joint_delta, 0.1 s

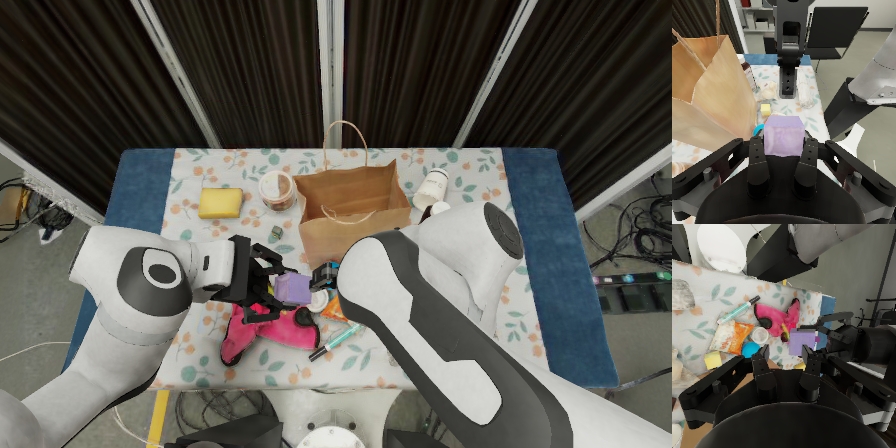R joints 33 -17 -7 -153 51 138 116, 354 26 232, -5 59 -80, -10 80 60, 52. L joints -7 -21 4 -163 -64 129 84, 349 100 200, 8 -72 -69, -99 -11 0, 45. Camera 201 -14 879, 39 6 -92, 10 -99 -2

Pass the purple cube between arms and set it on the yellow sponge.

R488525505508456522510501 L532507496530596502447490
